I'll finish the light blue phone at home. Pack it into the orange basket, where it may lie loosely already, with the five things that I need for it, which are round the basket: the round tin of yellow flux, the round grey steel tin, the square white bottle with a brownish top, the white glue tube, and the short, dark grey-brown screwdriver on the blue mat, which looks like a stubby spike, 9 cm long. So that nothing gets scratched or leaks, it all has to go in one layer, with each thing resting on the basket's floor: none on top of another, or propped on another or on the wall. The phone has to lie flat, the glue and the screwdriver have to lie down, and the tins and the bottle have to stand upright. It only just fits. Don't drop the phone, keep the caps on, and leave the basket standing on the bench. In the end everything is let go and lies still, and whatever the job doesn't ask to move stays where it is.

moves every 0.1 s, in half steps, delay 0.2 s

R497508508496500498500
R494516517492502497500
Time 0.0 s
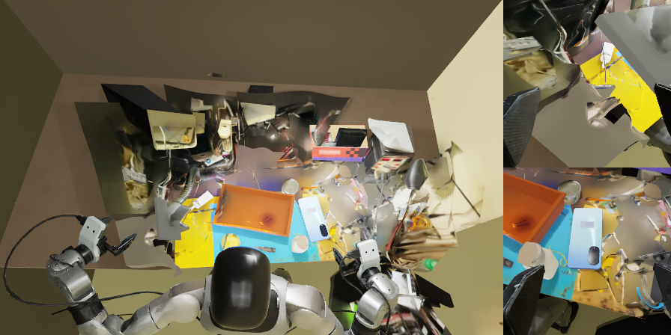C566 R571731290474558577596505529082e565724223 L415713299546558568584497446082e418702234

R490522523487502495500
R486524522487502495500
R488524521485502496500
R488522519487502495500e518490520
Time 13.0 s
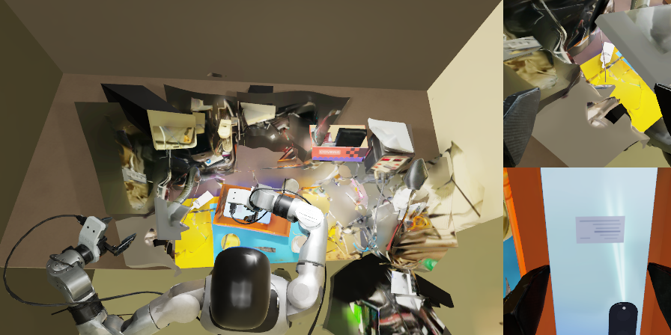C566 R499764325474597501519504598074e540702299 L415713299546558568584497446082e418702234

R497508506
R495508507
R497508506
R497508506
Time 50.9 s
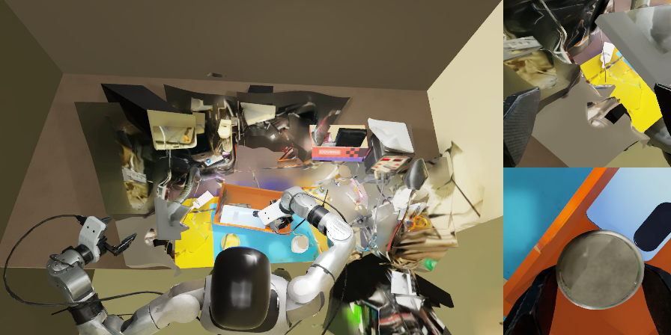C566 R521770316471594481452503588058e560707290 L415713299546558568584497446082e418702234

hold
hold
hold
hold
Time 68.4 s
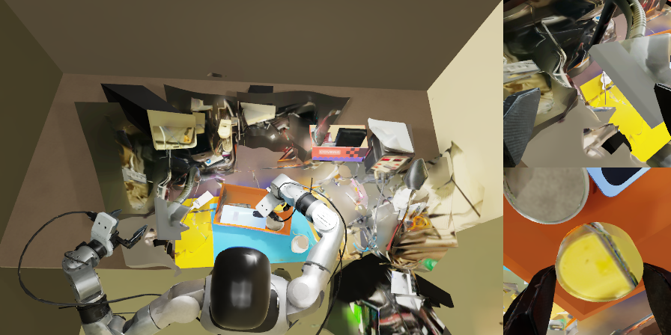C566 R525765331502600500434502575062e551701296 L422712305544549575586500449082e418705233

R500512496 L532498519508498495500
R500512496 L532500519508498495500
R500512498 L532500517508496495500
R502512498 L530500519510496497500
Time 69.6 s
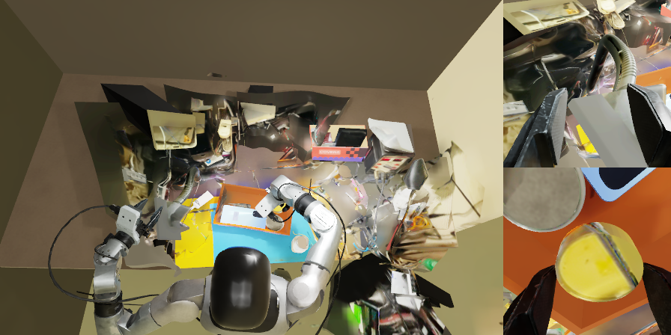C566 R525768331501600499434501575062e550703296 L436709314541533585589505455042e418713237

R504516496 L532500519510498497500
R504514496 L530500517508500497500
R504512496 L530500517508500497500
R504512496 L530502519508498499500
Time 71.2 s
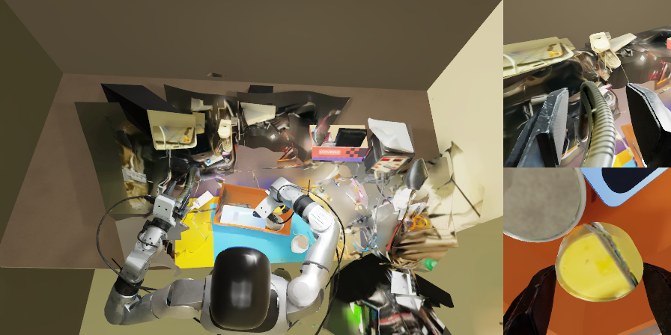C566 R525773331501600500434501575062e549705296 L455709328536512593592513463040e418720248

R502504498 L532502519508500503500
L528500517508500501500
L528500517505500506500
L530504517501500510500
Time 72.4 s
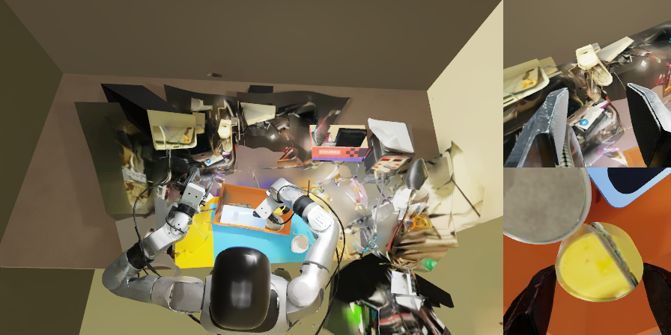C566 R525773331502600499434502575063e549706296 L470709338535512593589527463040e417711268

L520518516484502522500
L518524514480502524500
L520524516477504531500
L513518513482502524500
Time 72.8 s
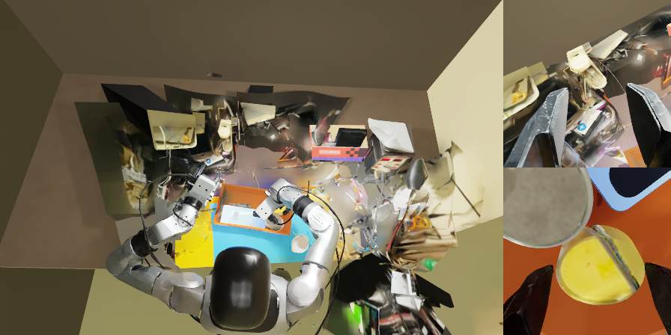C566 R525774330502600499434502575069e549706296 L475709340536521591584535459040e420707276

R500486500 L505522510484502522500
R500474500 L501518506486500518500
R498466502 L507506507488502517500
R496462502 L507506507488502517500
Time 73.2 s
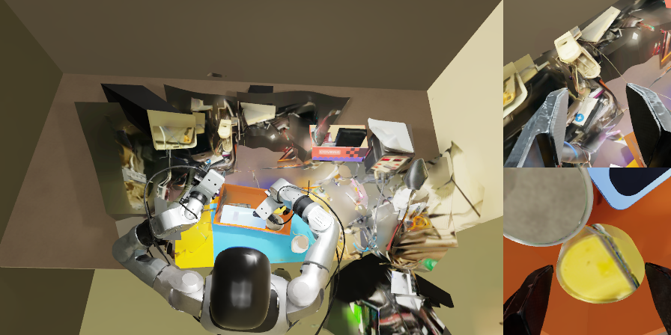C566 R525774330502600499434502575069e549706296 L478712342535533588579541454040e423705283

R496472500 L505504506491502513500
R498472498 L503504506493500513500
R496468498 L500502504495500511500
R496462498 L503498506495502511500
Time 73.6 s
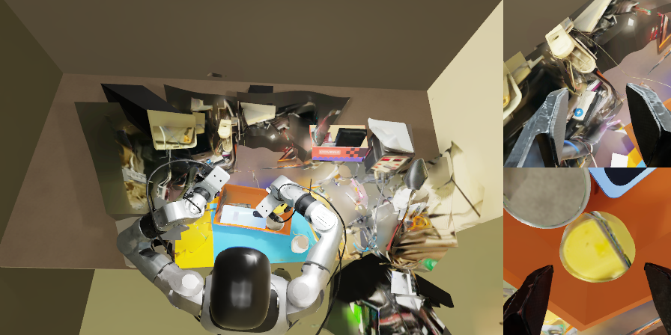C566 R526768331502600500434502575068e551702296 L479713343533544584573544449040e427702288

R496462498 L501500506495502511500
R496464496 L505498506495502511500
R496462498 L504500504495502511500
R496464498 L504498504495500511500
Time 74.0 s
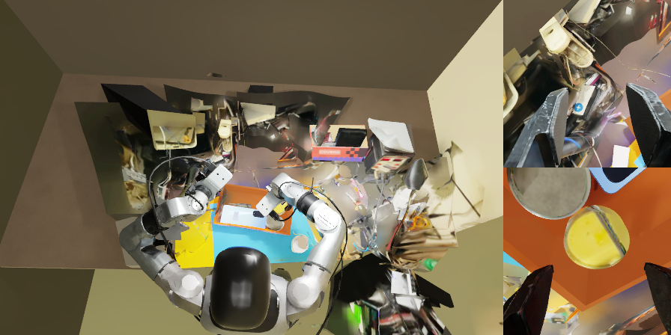C566 R526762331503600500434502575068e552699296 L479715343531549581570546446040e428700290

R497466492498504504507 L500500504495500513500
R501466486497508506507 L500504504493502513500
R502466482497512506505 L501506506494502515500
R502468482497512506500 L501504506494502515500e513470507
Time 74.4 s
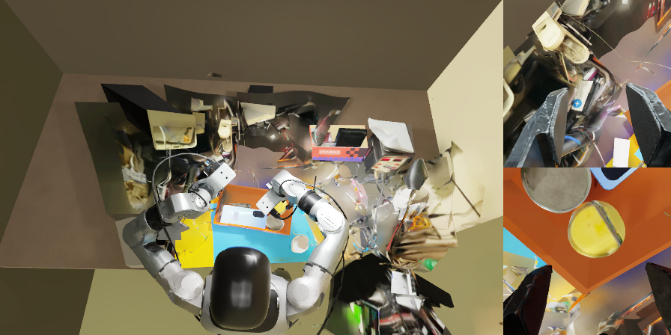C566 R526757331502600500435502576072e553696295 L480716343528555579566548443040e431699292

R500468482497512506500 L501502506494500515500e513466507
R499476486499508506500 L497502506497498510500
R500484482499510506500 L502508504495500511500
R505492475499514508500 L500508504495500513500
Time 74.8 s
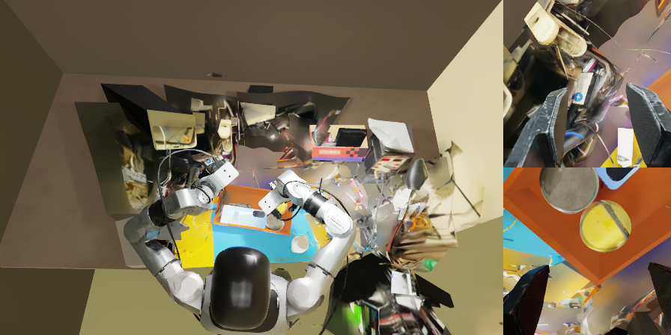C566 R528752328500600498440501580075e557693293 L480718343524561575562550439040e433695293

R507492471497518508500 L500508504494500515500
R507494467497518510500 L496510504494500515500e513472505
R505496469497516508500 L496508504496500515500e510470501
R505498469497516508500 L496512504496500515500
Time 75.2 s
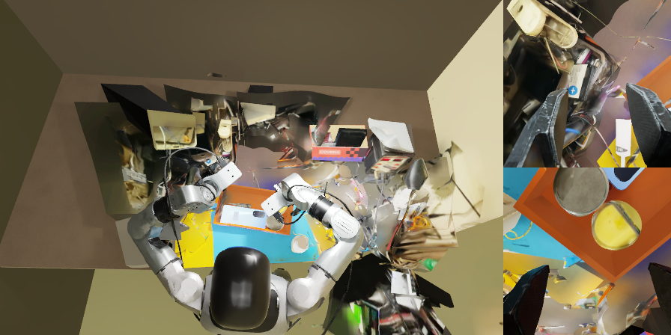C566 R530750324497600498447501585075e561691290 L480722343520567571558551436040e435694295

R505498469497518508500 L494520505494500515500
R507498467497518510500 L494518503494500517500
R509498467497518510500 L490516505496498517500
R505498469497516508500 L494512505498498516500
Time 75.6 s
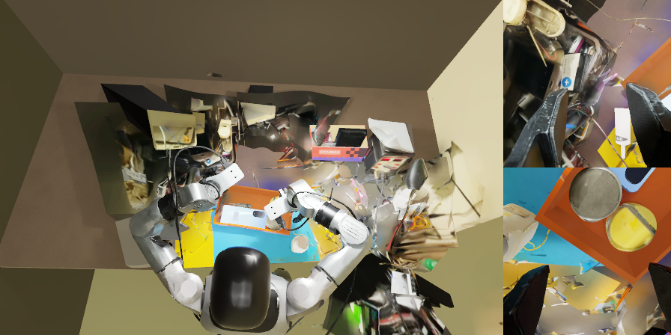C566 R532750319493600497457500590075e565690286 L479727342514573567553551432040e437691296

R505500471497516508500 L492514505497498514500e512478503
R503500472497516508500 L490516505497498514500e512478501
R507500471497516508500 L490522503495498513500
R505498469497514508500 L490526501493498513500
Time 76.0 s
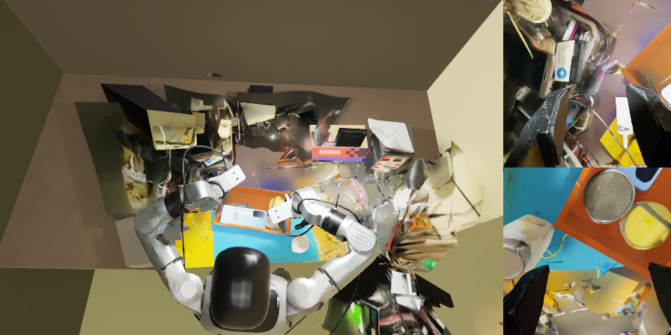C566 R534750314489599497466499594075e568690282 L478731342506577563549553431040e439691297

R507498469497516508500 L492520505495498513500
R503498476499512506500 L490516505497498512500
R501500476499512506500 L488514505499496512500
R503500476497512506500 L488516505499496512500e513490505
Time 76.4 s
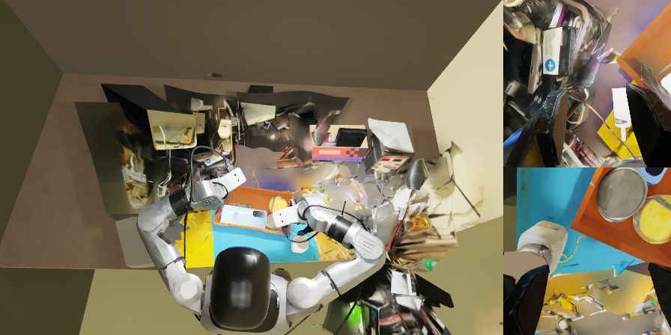C566 R536750309485599497476499597075e571689277 L476737341501581559546552428040e441690298

R507500473497514506500 L488520503497496512500e515490504
R507500473497514506500 L488522501495496513500
R507502471497514506500 L490522503495496511500
R507502471497514508500 L490520505497496510500
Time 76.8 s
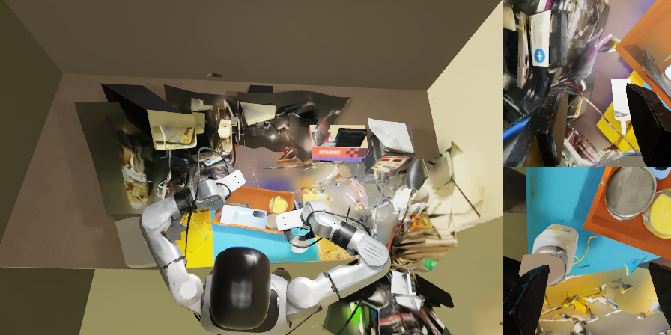C566 R538750306482598498483499599075e573688273 L474742341493583555543552427040e443691299

R502500480497510506500 L490510505499496508500
R502502480497510506500 L491508507499496508500
R502504478497510506500 L488512505497496508500
R507506473497514506500 L486520501495496511500
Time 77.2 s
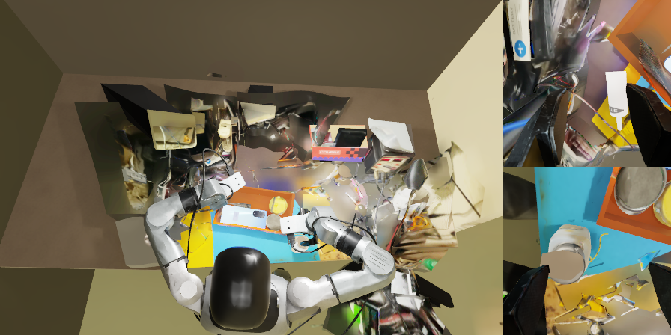C566 R540750302479598499491500600075e575687269 L472747340488585551542551425040e445692301

R507506471497514506500 L484518504495494513500
R507506469497514508500 L484518504495494513500
R505506471497514506500 L485516506497494510500
R500504480497508506500 L482516504495494511500
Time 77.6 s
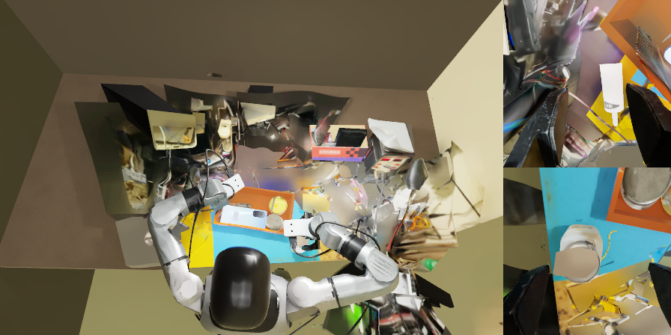C566 R542750299476597500500500600075e576686265 L470752339482587546542549423040e447694302

R497504486494502505500 L482516504493494511500e519494506
R499504490 L482514504493492511500e521494506
R499504492 L485512508495492509500
R499504492 L487508507497492506500
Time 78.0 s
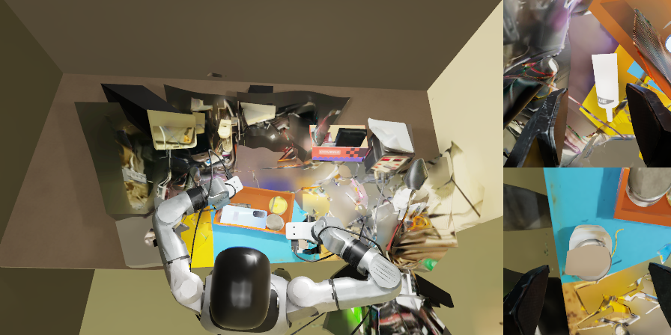C566 R542750297474597501503500600075e577686262 L468757337476589539542546422040e449696303

R499504492 L487506509499494506500
R499504494 L487504507497496508500
R500502496 L486502505495496509500
L486500505495494509500
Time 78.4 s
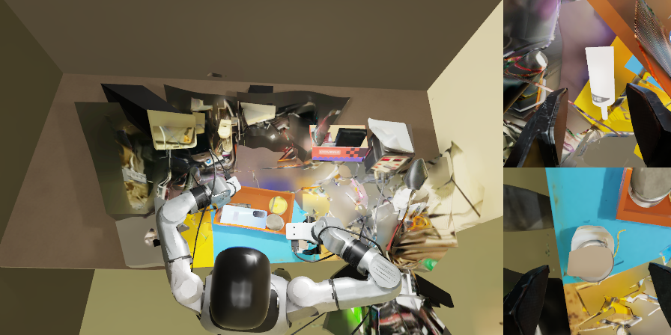C566 R542751296474596500504501600075e577686262 L466761337472590533545543422040e451697303

L485500508497494506500
L485500508497494506500
L485498508499496506500
L487496509499496506500
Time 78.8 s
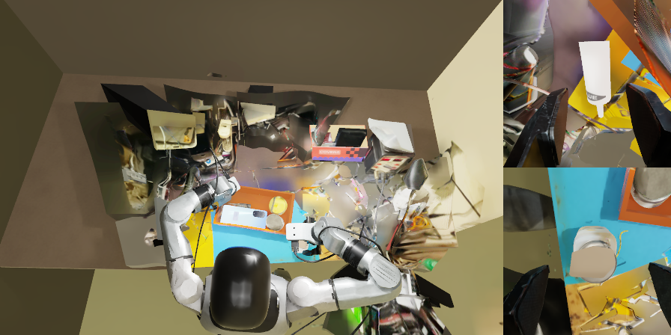C566 R542751296473596499504502600075e577686262 L465763336469591526547539421040e454698304

L487496509499496506500
L491494511501498506500
L489494509501496506500
L489494507499496506500
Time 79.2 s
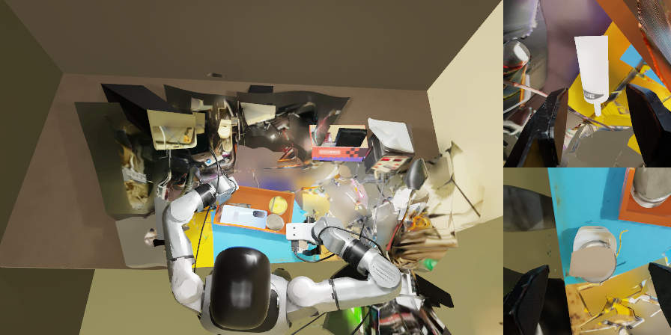C566 R542751296473596499504502600075e577686262 L463765335467592522548536420040e455699304

L487494507497494506500e520484502
L485494508495494509500e524484501
L487492509497494506500
L485494510497494506500
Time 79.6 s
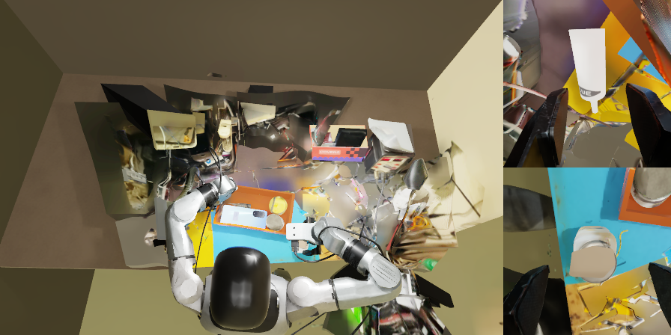C566 R542751296473596499504502600075e577686262 L462766334465592517550534420040e457699305

L483490514499494506500
L488488515501496506500
L490484517505498506500
L492484519507500505500
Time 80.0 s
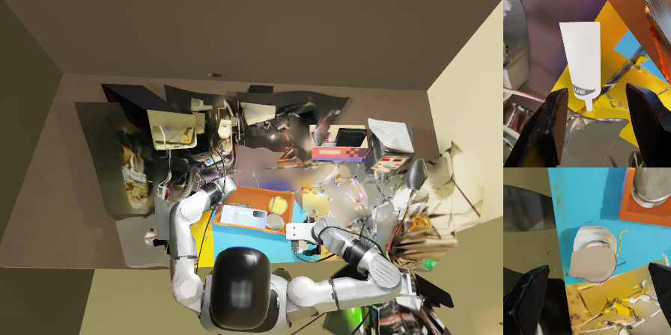C566 R542751296473596499504502600075e577686262 L461768333463593509553529420040e460699305

L494482519509502505500
L494482519509502505500
L494482517506502503500
L495488513
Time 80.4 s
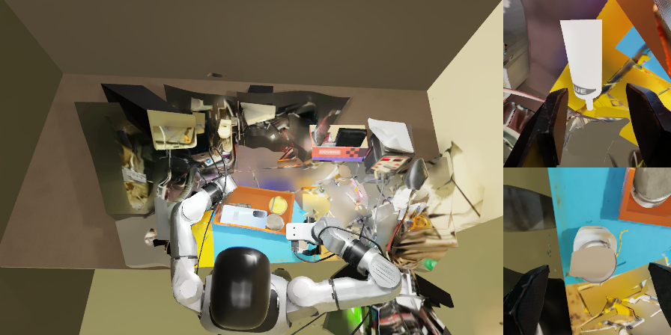C566 R542751296473596499504502600075e577686262 L461768333462592509553529420040e461699305

L497492508
L499496506
L500496504
hold
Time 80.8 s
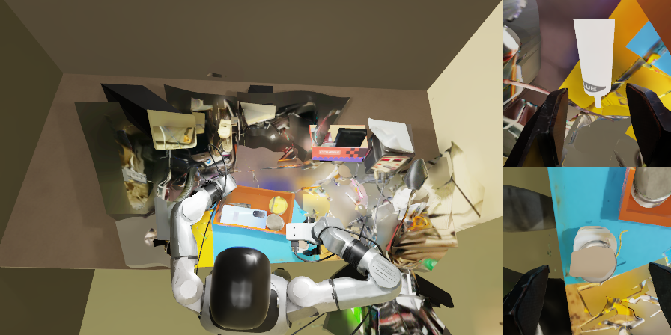C566 R542751296473596499504502600075e577686262 L460766334461592510552531420040e461698305

hold
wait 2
L494510497
L487520493502502500500
L485532496
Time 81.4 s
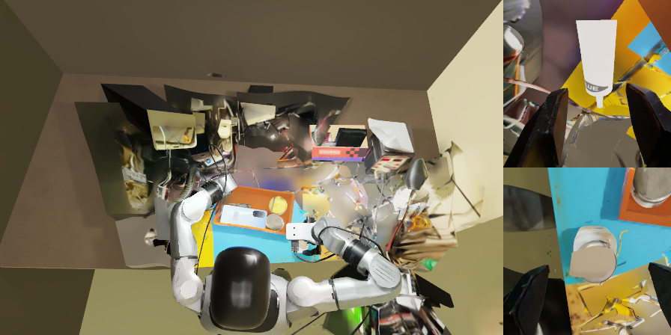C566 R542751296473596499504502600075e577686262 L460766335461592511552531420040e461698305

L487540493
L490538499
L486534501
L490526501
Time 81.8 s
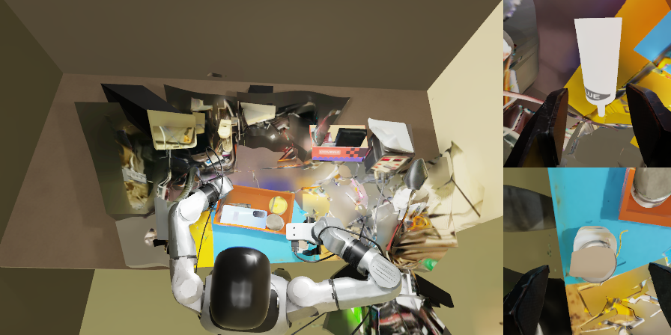C566 R542751296473596499504502600075e577686262 L458770335461591512551532420040e459700305

L490520501
L494514499
L496512496
L498508496498500500479
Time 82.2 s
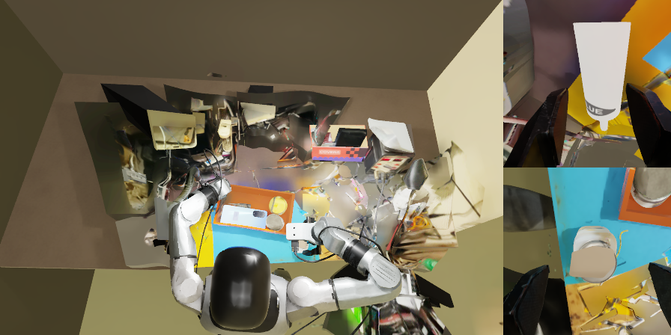C566 R542751296473596499504502600075e577686262 L456774336462591513551533420040e459703305

L497506494498500500479
L498506496498500502489
L497506494498500502495
L497504494
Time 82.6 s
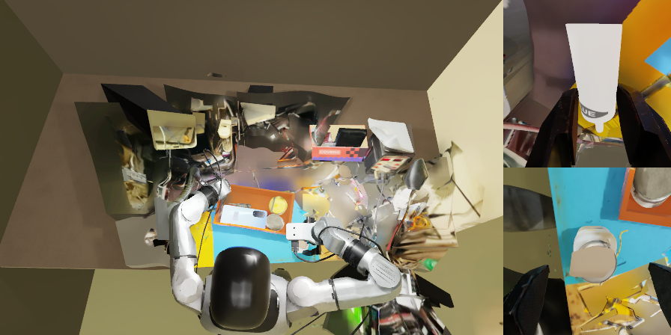C566 R542751296473596499504502600075e577686262 L456775336462591513551533420024e459704305

L498504496
L508502495498498500506
L515498494
L523488494
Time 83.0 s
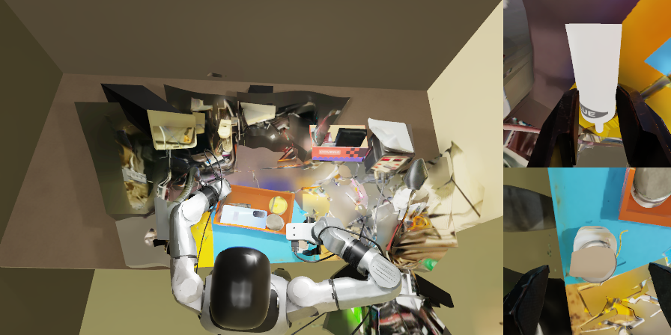C566 R542751296473596499504502600075e577686262 L456775336461591513551533420024e459704305

L530480495
L522450500
L516426502
L510420499500510498500
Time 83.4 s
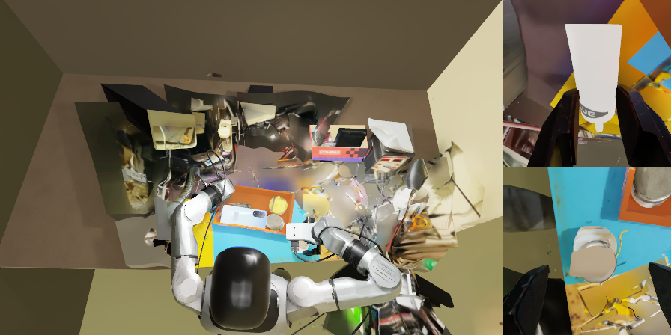C566 R542751296473596499504502600075e577686262 L458773334461591511551532420023e461703305

L510430497498520498500
L532456501496530498500e511450493
L553476508496538500500e536466496
L571494509496540500500
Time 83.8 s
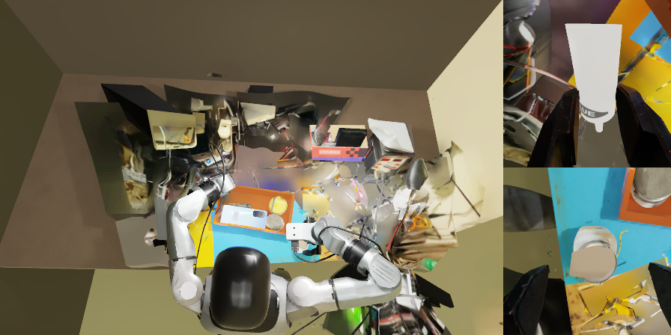C566 R542751296473596499504502600075e577686262 L460761335462592513547531417023e460694304

L575500508496540500500
L583498509498540498500
L582494511498540498500
L576492514500538498500
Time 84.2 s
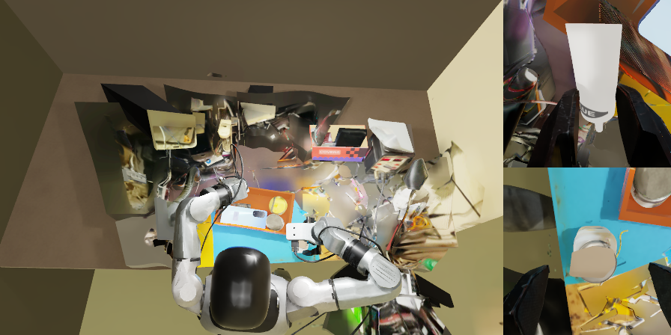C566 R542751296473596499504502600075e577686262 L472760335467592518526527407023e467691304

L572492515500538498500
L560492514500538498500
L554494512500540498500
L537506512500540498500
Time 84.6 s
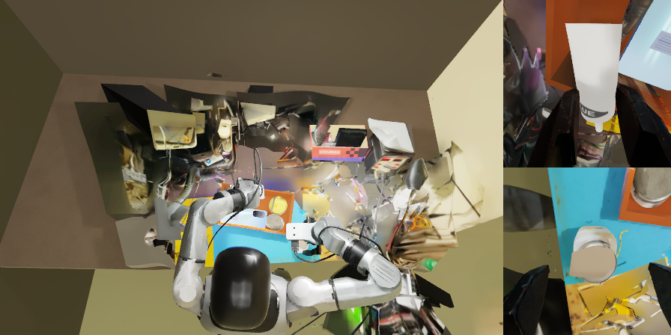C566 R542751296473596499504502600075e577686262 L485761335473594522504524403023e475691303

L529520507498540498500
L517516506500528500500
L506518503500514500500
L502516504
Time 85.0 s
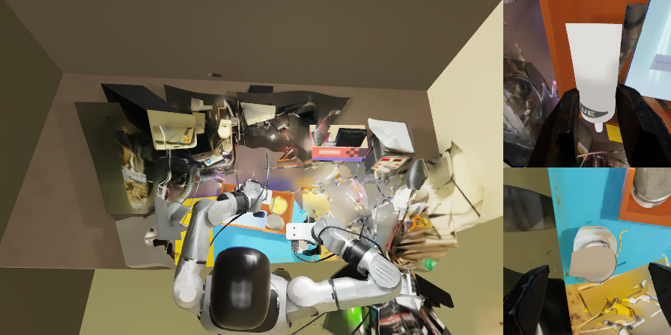C566 R542751296473596499504502600075e577686262 L491763336480594526482523404023e476691302

L502518504
L503512508
L503510508
L503510506
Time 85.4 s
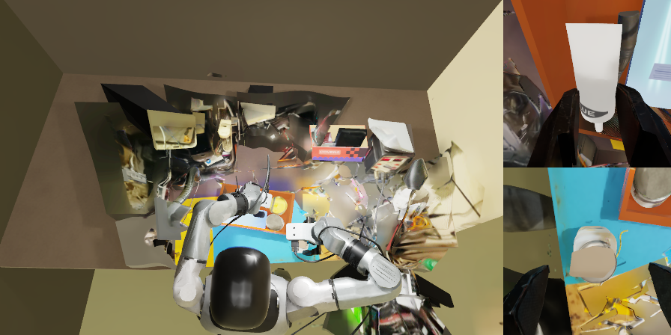C566 R542751296473596499504502600075e577686262 L492767336480595526479522405023e476693303

L503508506
L503508506
L503506508e496516502
L503502508e496512502
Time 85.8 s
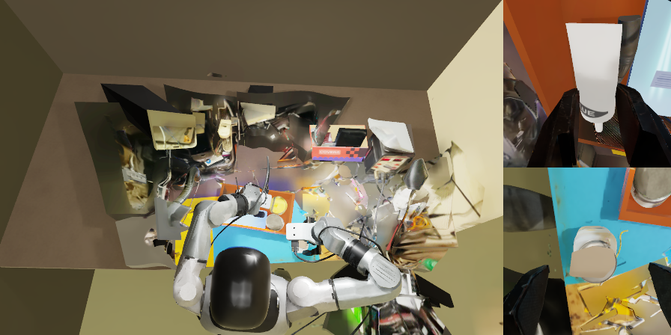C566 R542751296473596499504502600075e577686262 L492769336480595526479522405023e476695303

L503496508
L503492508
L503494506
L502494504
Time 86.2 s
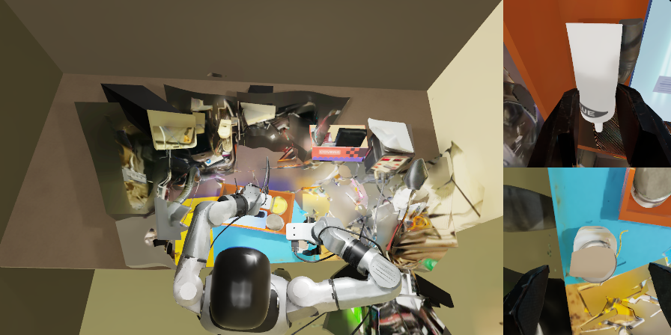C566 R542751296473596499504502600075e577686262 L492770336480594527478522405023e476697303

L502494504
L502494504
L502496504
L500496504
L500496504
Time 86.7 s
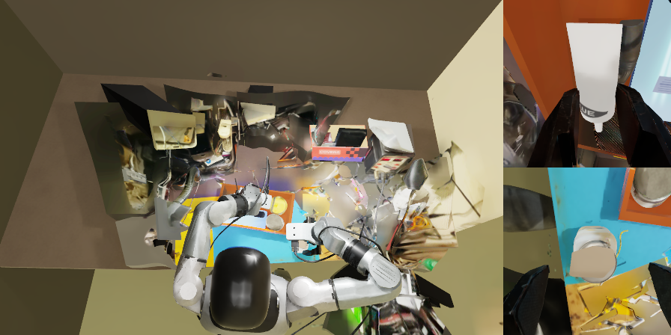C566 R542751296473596499504502600075e577686262 L492770336480594527479522405023e476697303

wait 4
L500504504500506500500
L501508510500510500500
L501508508500510500500
L498510504
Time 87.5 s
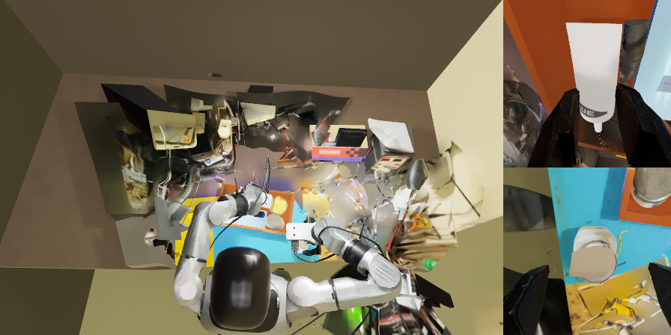C566 R542751296473596499504502600075e577686262 L492770337481594528478523405023e476697303

L498516498
L496518498
L498518498
L498516496
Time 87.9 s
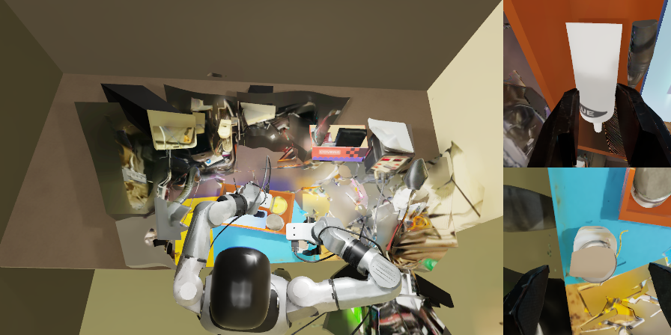C566 R542751296473596499504502600075e577686262 L492770338482594529474524406023e476698303

L500516496
L500512496
L500510496
L498508496
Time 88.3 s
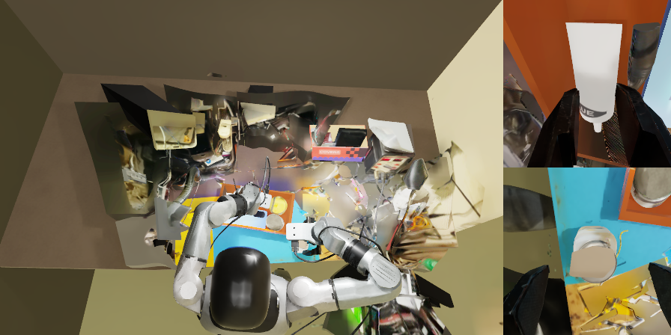C566 R542751296473596499504502600075e577686262 L492772339482594529474524406023e476699303

L498508496498500502514
L498508496498500502512
L498506498498500500507
L498504498
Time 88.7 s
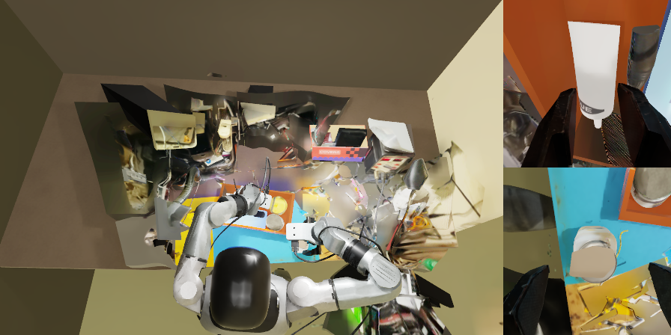C566 R542751296473596499504502600075e577686262 L492773338482594529474524406031e476700303

L500502498
hold
hold
hold
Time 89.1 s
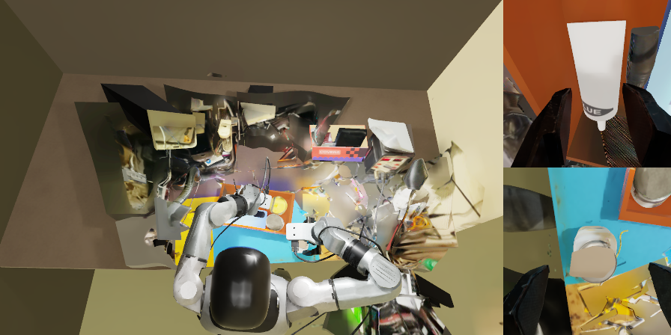C566 R542751296473596499504502600075e577686262 L492773338482594529474523406035e476700303

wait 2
L500488498
L502476500
L502476498
L504472498
L504468496
L504464498
